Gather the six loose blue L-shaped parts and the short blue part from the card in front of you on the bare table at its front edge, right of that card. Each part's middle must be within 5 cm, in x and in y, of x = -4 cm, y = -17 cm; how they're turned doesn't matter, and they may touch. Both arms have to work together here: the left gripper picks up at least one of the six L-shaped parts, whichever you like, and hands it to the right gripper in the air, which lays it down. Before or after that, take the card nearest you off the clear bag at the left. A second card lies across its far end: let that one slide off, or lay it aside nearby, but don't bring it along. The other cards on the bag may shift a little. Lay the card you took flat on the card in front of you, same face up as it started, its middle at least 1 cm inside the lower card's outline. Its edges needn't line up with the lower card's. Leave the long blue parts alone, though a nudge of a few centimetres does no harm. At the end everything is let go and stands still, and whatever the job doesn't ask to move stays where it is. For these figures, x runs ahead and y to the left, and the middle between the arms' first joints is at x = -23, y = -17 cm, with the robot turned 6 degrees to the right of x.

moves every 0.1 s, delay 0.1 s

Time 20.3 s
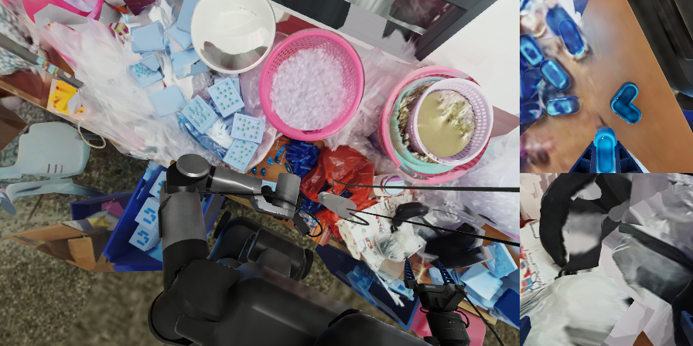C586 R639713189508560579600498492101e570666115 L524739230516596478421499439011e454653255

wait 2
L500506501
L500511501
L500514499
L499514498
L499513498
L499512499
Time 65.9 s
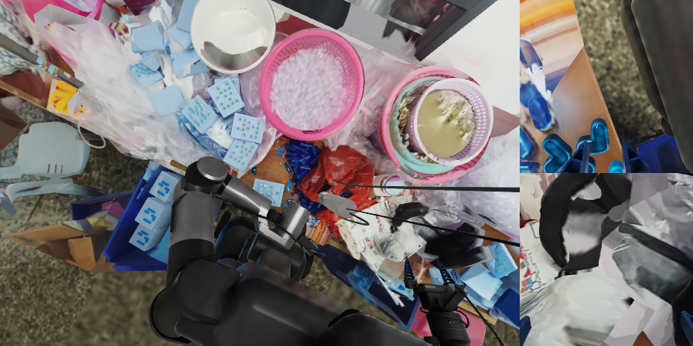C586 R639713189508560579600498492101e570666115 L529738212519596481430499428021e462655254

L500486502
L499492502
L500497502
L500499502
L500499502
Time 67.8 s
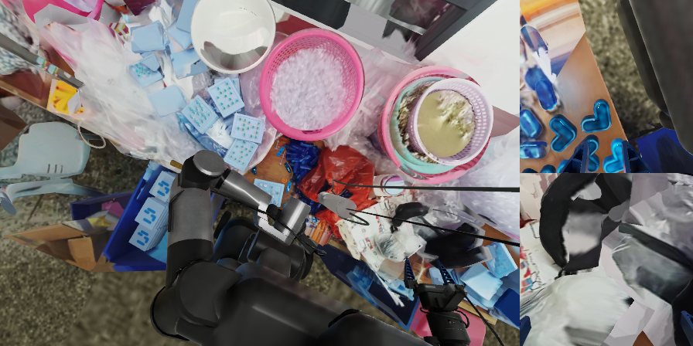C586 R639713189508560579600498492101e570666115 L526735216516597480428498431021e460650258

L473511533498502504500e477488504
L471510537498502503500e475486504
L469508540498502503500e474484503
L468505542e474482502
L468503544499499500500e473481501
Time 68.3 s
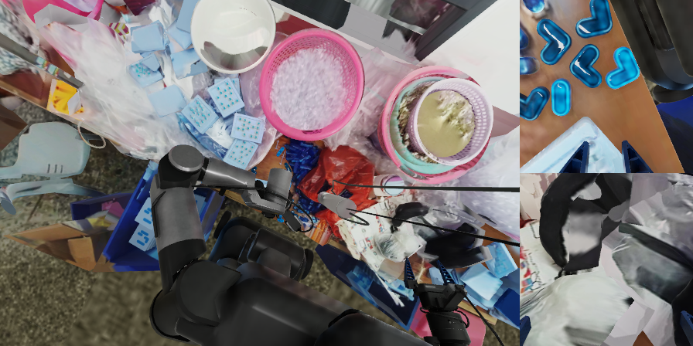C586 R639713189508560579600498492101e570666115 L512739233510596475424491435021e449643259

L468501545500500499500e473480500
L469498546501499498500e475480499
L471495544501498497500e477481498
L472494542502498497500e480482497
L476494538503498498500e483484497
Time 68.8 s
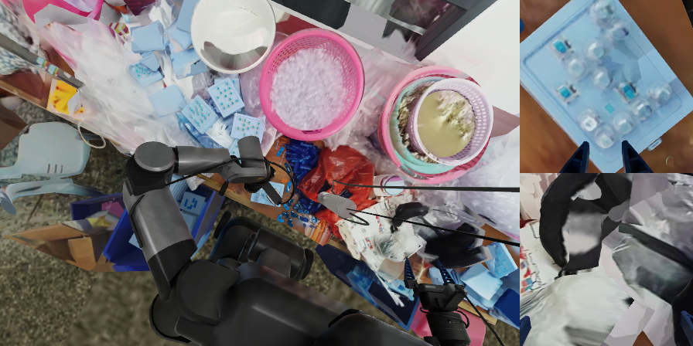C586 R639713189508560579600498492101e570666115 L498738255514596475424495436021e437634259

L480494531503499498500e487487497
L485494523503499498500e489490497
L489496514e493493498
L495499505e497497499
L498500501
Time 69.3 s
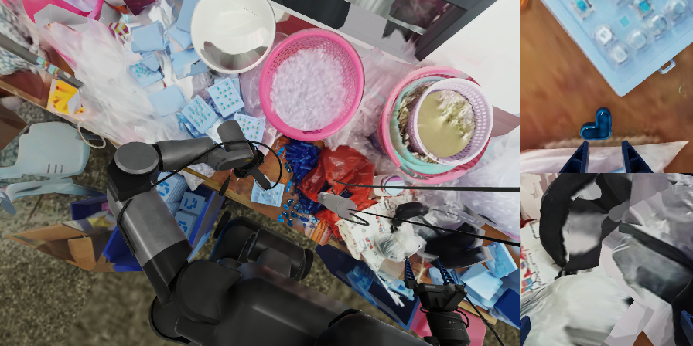C586 R639713189508560579600498492101e570666115 L490736267517596480424500435021e432629258

hold
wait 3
L500505499
L502509497
L502512495
L502512496
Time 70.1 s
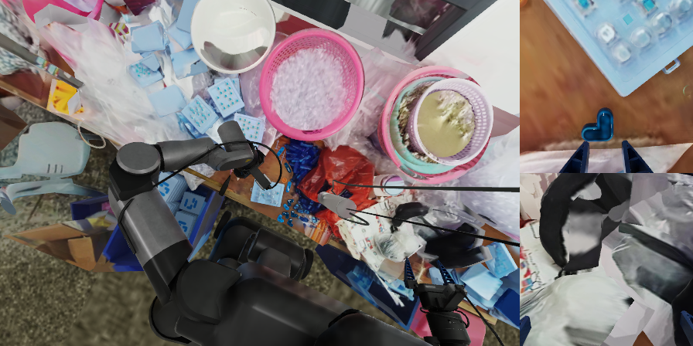C586 R639713189508560579600498492101e570666115 L491738267518596480425500434021e433630258

L501512497
L501512497
L500512497
L501512497
L500512497
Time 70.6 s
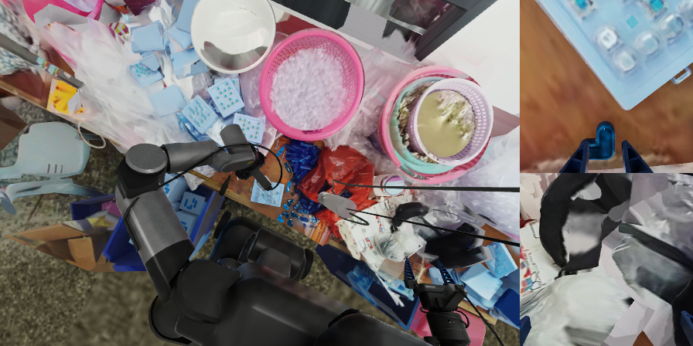C586 R639713189508560579600498492101e570666115 L492743267518596480425500434021e435633258

L500512497
L499511498
L499510498
L499508499
L499506498
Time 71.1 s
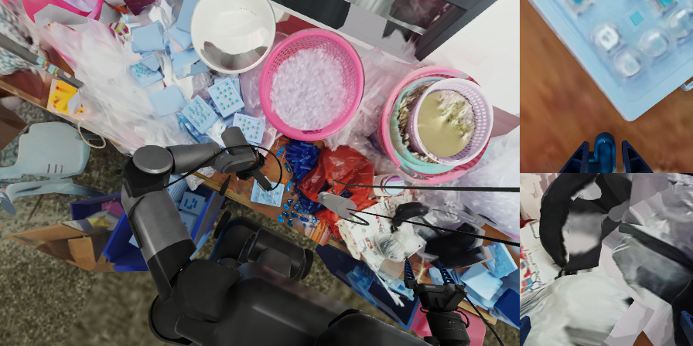C586 R639713189508560579600498492101e570666115 L492748266518596480425500434021e436636258

L500503498500500500479
L500502498500500500479
L500501499499500500491
L500501498499500500491
L500501498500500500491
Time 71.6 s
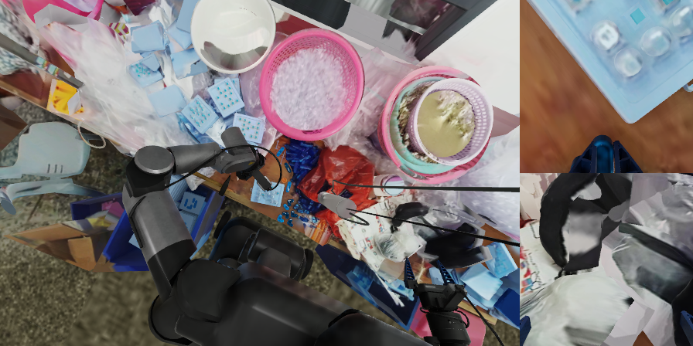C586 R639713189508560579600498492101e570666115 L492748266518596480425500434011e436637257

L501500497
L502499495
L500494496
L499489498
L499486500
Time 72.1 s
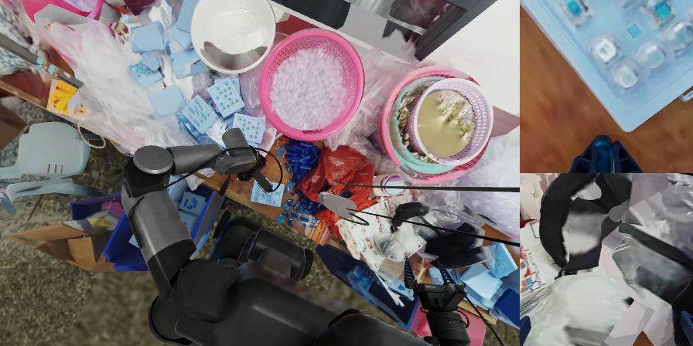C586 R639713189508560579600498492101e570666115 L493747265518596480425500434011e436636258

L500486501
L500486501
L500486500
L501485500
L501485501
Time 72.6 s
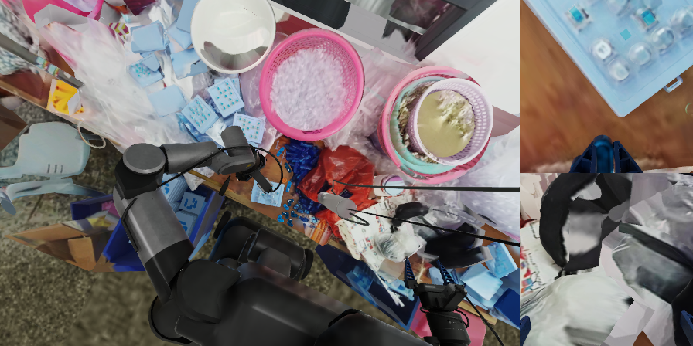C586 R639713189508560579600498492101e570666115 L492740265518596480425500434011e433632258

L501486501
L500486501
L500491500
L501497501
L500500500
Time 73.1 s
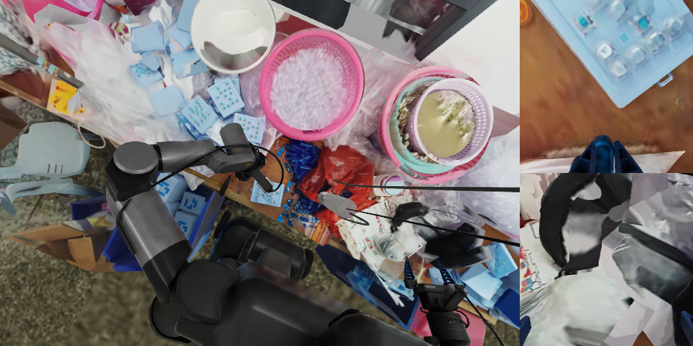C586 R639713189508560579600498492101e570666115 L492734265518596480425500434011e432628258

hold
L501500497498499500490e501502500
L503502490494495500490e503506500
L507505479489490501490e505512499
L512507468483486501490e507519497
L518505460478483500490e508524495
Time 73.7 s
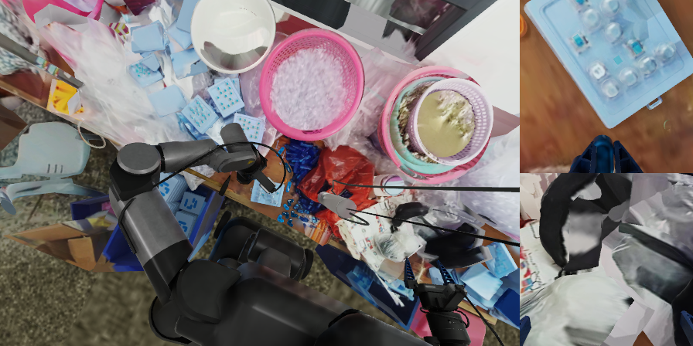C586 R639713189508560579600498492101e570666115 L494735259520594471432492427011e433632258

L524501454473479500490e508527492
L531495449469477500490e509531490
L537488449466475499491e510533486
L543479452463474497491e510533483
L546471460461474496491e510533481
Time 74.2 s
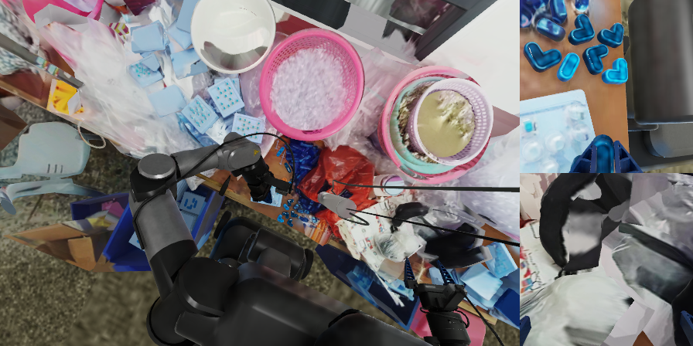C586 R639713189508560579600498492101e570666115 L510732234540568438463449422011e438646253

L547465470460474495491e511533478
L545461483461474493491e510531476
L541459495462475492491e510528475
L534461506464477491491e510525476
L526466514468479491491e510522477
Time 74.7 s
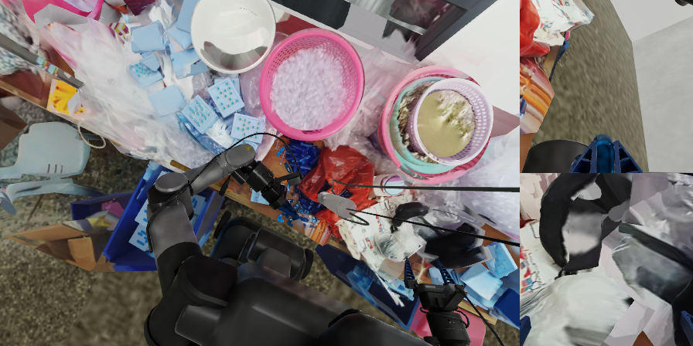C586 R639713189508560579600498492101e570666115 L533711225575513435483409462011e442660242

L518472519472482492490e509518478
L511478520478485492491e508515482
L507485517484488494490e506510486
L503492510490493496490e503506491
L501497503496497498490e502503496
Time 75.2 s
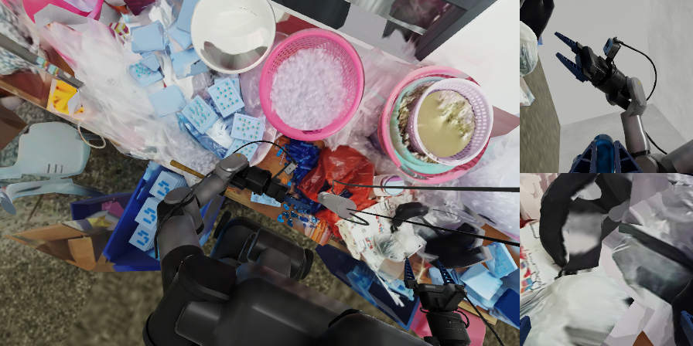C586 R639713189508560579600498492101e570666115 L540699234589480459476403495011e446668233

hold
hold
hold
hold
R496500505501498500500e501500501
R485501519504493501500e503502503
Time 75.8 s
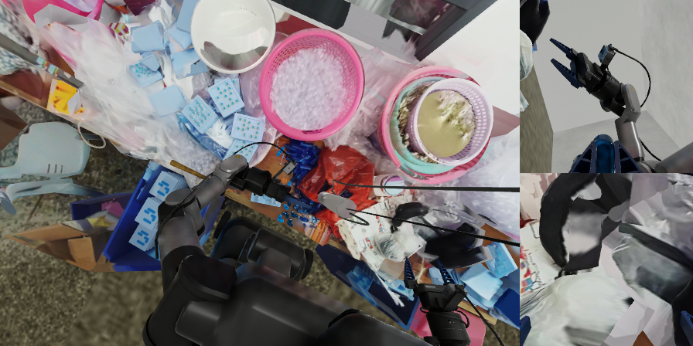C586 R638713189508560579600498492101e570666116 L540698234590478461475403497011e446669232

R468502537507486502500e507504506
R451502551511479502500e510505509
R436499559514474503500e512506512
R424496560516472504500e514507514
R415492556518471505500e514507516
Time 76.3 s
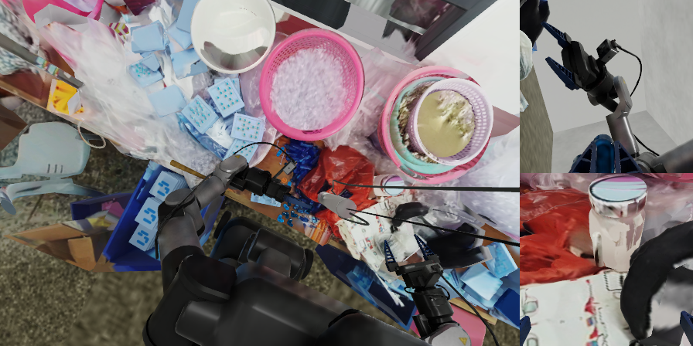C586 R616712211479545587597498525101e574668119 L540698234590478461475403497011e446669232

R410489546519471506500e514506516
R408486535519472506500e514506517
R411486524518475506500e513505516
R418486513517478507500e513504515
R429488504514481507500e512503514
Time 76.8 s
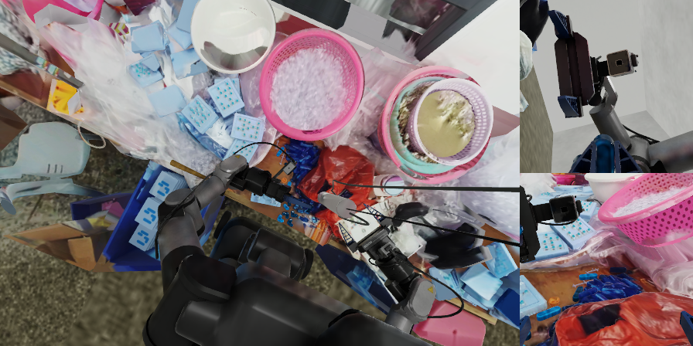C586 R571705230436511576576490565101e581671127 L540698234590478461475403497011e446669232

R440491498511484506500e510502513
R452493495509487505500e508502510
R466495494506491504500e506501507
R481497495503495502500e504500504
R492500498e502500501
